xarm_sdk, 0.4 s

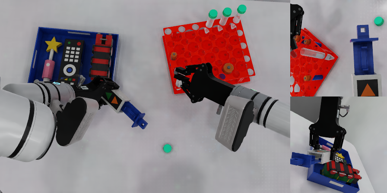R 441 -47 158, 53 73 -43, 78 -22 59, 9. L 408 115 111, 27 -53 -80, -65 51 -56, 38. Camera 172 31 932, 27 0 -96, 0 -100 0
right.set_servo_cartesian([440.5, -46.9, 158.0, 125.9, -43.0, 117.7])
right.set_gripper_position(114)
left.set_servo_cartesian([407.5, 114.7, 111.4, -145.0, -12.0, -136.2])
left.set_gripper_position(506)

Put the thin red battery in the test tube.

right.set_servo_cartesian([441.5, -59.2, 148.5, 137.1, -56.6, 98.2])
right.set_gripper_position(0)
left.set_servo_cartesian([411.2, 115.0, 103.8, -143.8, -11.6, -134.4])
left.set_gripper_position(0)
